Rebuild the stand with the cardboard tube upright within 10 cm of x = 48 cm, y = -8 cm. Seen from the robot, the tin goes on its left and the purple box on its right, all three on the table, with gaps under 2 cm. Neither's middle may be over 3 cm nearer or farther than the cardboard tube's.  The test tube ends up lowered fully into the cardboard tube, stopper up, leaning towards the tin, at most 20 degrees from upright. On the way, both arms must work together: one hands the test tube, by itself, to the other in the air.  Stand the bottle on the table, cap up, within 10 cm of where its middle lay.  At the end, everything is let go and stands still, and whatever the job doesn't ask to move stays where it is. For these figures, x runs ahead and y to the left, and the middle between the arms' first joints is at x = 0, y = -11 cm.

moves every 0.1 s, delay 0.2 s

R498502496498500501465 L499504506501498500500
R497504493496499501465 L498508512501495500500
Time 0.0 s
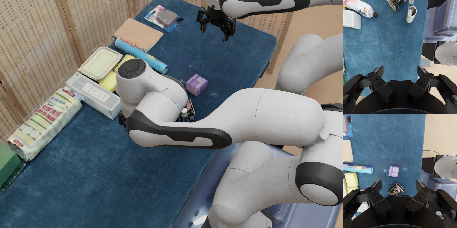C556 R539742505500600502586501448085e642660444 L476745395501600501588499453085e579659338

R493510485492498502469 L495518527503490500500
R490513480490498503478 L493524537504486500500
R486519471486497505488 L491532548505482501500
R484521466483496507500 L490535552506479501500
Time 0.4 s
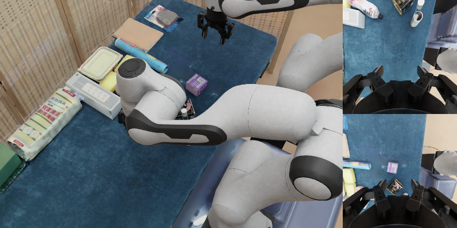C556 R537745501498600494586499450057e641659446 L475750402501600504593501463085e575657341

R482524462480496507500 L490537557506479501500
R481524463480497507500 L490537555506479501500
R481524462480496507500 L489535556506479501500
R481523462481496507500 L489535556507479501500
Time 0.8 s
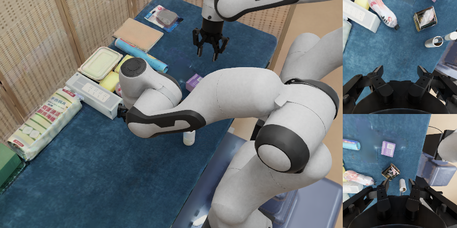C556 R531753486491595469589494455050e639657454 L471764423497599512600504493085e560652352

R482523461481496507500 L489536555506479500500
R481523462480496507500 L489536555506479500500
R481523463481497507500 L488535555506479501500
R481522465482497506500 L488535555506478502500
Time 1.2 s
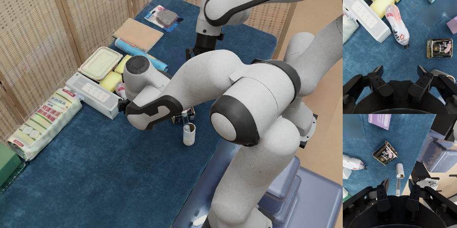C556 R524763470485581443592491463050e629653463 L467779445492598519597503525085e540653366

R484517470485497505500 L490532548505481501500
R487514477487497505500 L491528543504483501500
R491508487491499504500 L492518529503489501500
R494505490494499502500 L495511518502493501500
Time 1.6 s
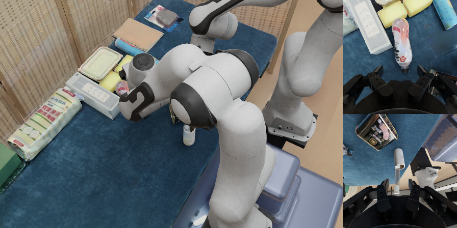C556 R518771456483563424595490470050e612651469 L464793466485596524585501552085e523660380

R497502495 L497504506501497500500
R498500499 L497502501
hold
hold
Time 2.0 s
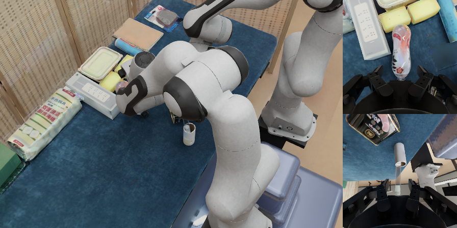C556 R516773452482557420595490472050e604652470 L462797473482595525580500559085e519664387

hold
hold
hold
hold
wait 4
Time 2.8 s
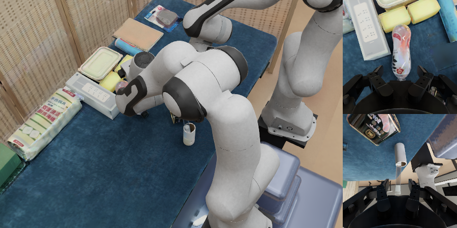C556 R516773453482557420595490472050e604652470 L462797473482595525581500559085e518664387

L500505502
L499510504
L498520508
L496526511
L496528511
L495526509
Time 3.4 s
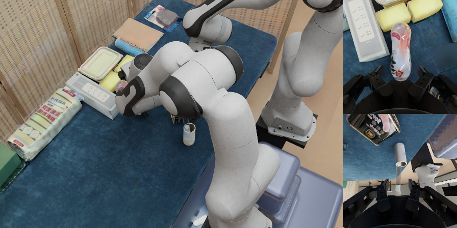C556 R516773453482557420595490472050e604652470 L461803475483595524581500559085e516667391

L495519506
L496515505
L497509504500499501460
L498506502500499501460
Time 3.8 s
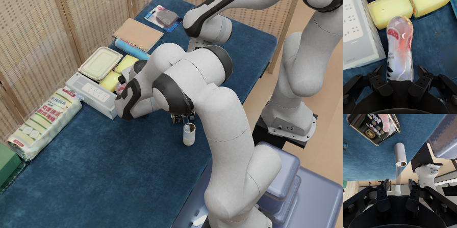C556 R516773453482557420595490472050e604652470 L460813478483595525581499559085e512674398

L499502501500500501460
L499500500500500501460
L499500500500500501460
L500500500500500500460
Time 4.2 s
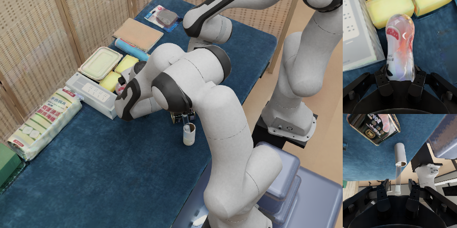C556 R516773453482557420595490472050e604652470 L459815478482595524580500560060e511676400

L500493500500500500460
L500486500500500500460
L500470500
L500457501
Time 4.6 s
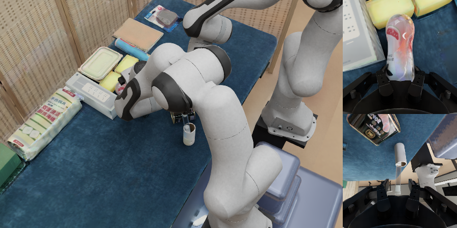C556 R516773453482557420595490472050e604652470 L459814478482595524580500560057e512675399

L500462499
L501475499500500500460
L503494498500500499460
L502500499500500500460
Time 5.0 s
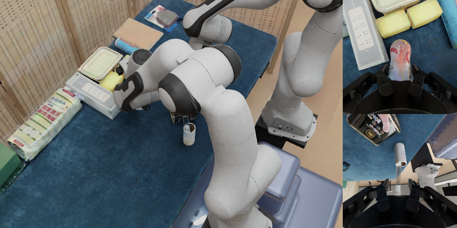C556 R516773453482557420595490472050e604652470 L459800479481595524580501560054e516668393

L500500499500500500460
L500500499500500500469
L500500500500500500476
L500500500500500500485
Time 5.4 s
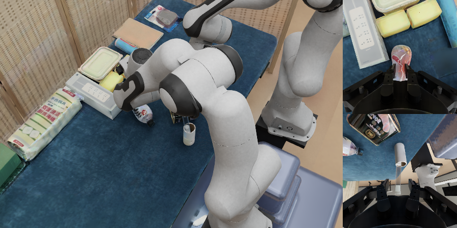C556 R516773453482557420595490472050e604652470 L459800479482595524580500560019e517668392

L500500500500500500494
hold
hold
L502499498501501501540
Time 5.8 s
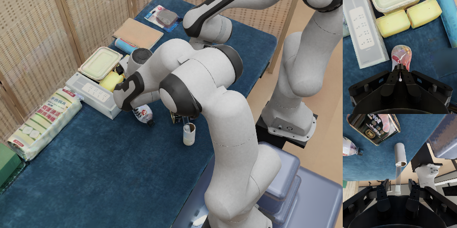C556 R516773453482557420595490472050e604652470 L459800479482595524580500560001e517668392

L504498495502502501540
L506497491502503501540
L507496490502503501540
L506496492503503502540
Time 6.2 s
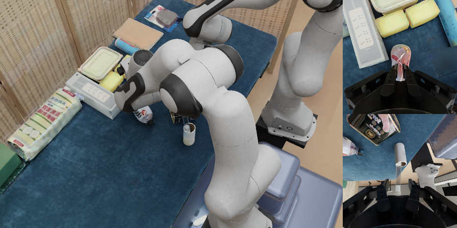C556 R516773453482557420595490472050e604652470 L460799478481595526582500558018e517667391

L507497494503503502540
L503498495501502501540
L500498498500500500537
L499498500500500500529
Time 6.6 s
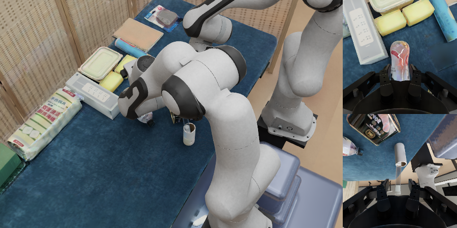C556 R516773453482557420595490472050e604652470 L463798475480593530584500554052e518665389

L501500500500500500521
L501500500500500500512
hold
hold
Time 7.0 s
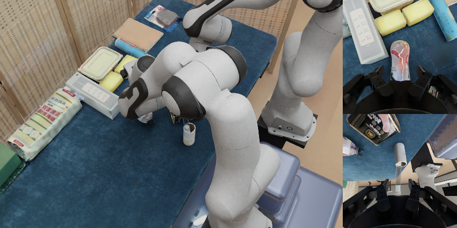C556 R516773453482557420595490472050e604652470 L462798474480593530584500554083e518665388

hold
L499506501
L498513502
L497526504
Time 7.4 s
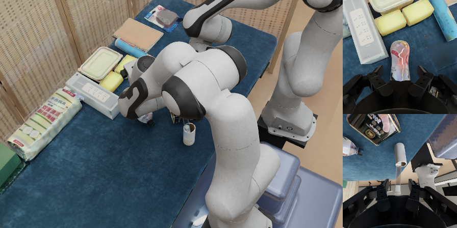C556 R516773453482557420595490472050e604652470 L463798474480593530584500554085e518666389

L496534506500499499500
L496533506
L495526506
L497515504501500501460
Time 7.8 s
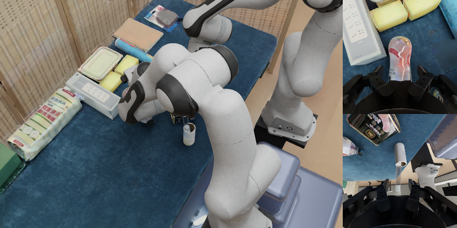C556 R516773453482557420595490472050e604652470 L462809475481594529584500555085e514670394

L499509503500500501460
L499504501500500500460
L499501501500500500460
L499501500500500500460
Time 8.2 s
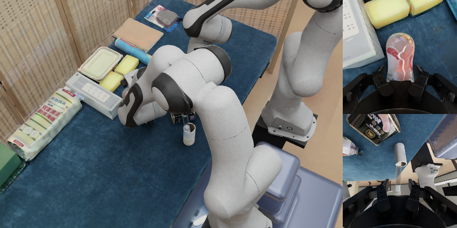C556 R516773453482557420595490472050e604652470 L461815477481593530584500555068e511675399

L500502500500500500460
L500502500500500500460
L500502500500500500460
L500495500500500500460
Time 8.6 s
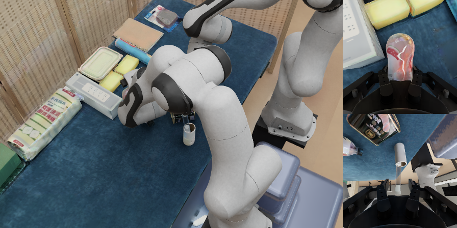C556 R516773453482557420595490472050e604652470 L461814477480593530583500555051e511675399

L500488500
L500472500
L499459500
L499464499
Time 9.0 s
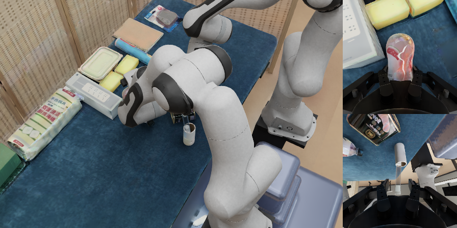C556 R516773453482557420595490472050e604652470 L461812477481593530583500555051e512674397

L500477499
L501493500
L501496501
L500496501
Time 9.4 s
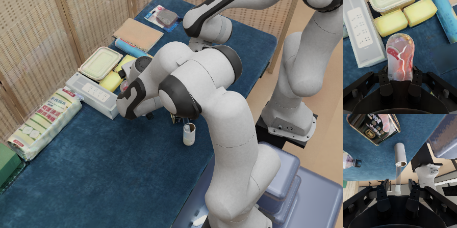C556 R516773453482557420595490472050e604652470 L461801477481593530583500555051e516667391

L499496501
L499496501
L499496501
L500497501
hold
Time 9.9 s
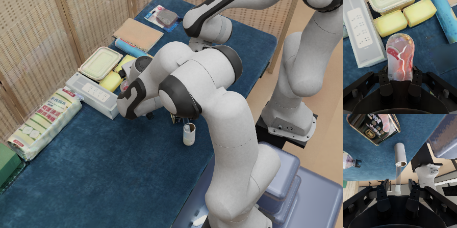C556 R516773453482557420595490472050e604652470 L461800477480593530583500555051e516667391

hold
hold
R499504495 L500499501500497497490
R498508491 L501497501500494493490
R495518482500501499500 L502493503501488486490
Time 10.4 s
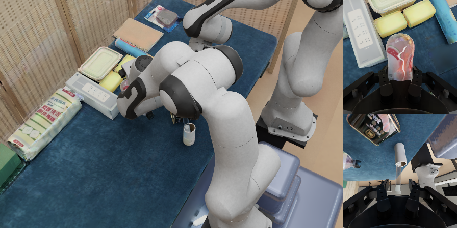C556 R516773452482557420595490472050e603652470 L461800477481593530583499556051e516667390

R493525477 L502489504502484481490
R493526474 L503488505502482478490
R493522477500501499500 L504488506502482477490
R494515482 L505489507502481477490
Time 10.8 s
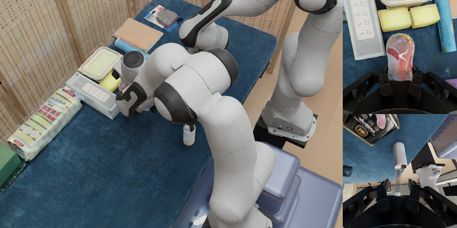C556 R514781445483557420595488472050e597653469 L462797478495596529568482571051e513667386

R495512486 L504489507502481477490
R497507490501500501460 L504489507502481477490
R497504494501500501460 L504489507502481477490
R498501497500501500460 L504489507502481477490
